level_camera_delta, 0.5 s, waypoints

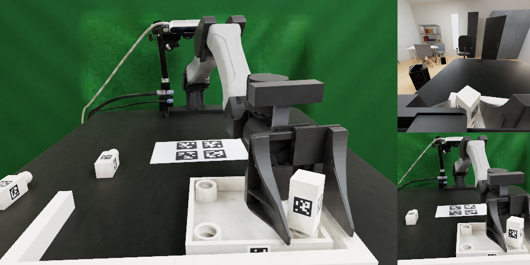R 124 211 280, 15 7 -99, -99 0 -15, 70. Camera 251, -1 31 95, 100 3 0

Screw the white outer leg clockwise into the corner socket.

R496474514497446496500
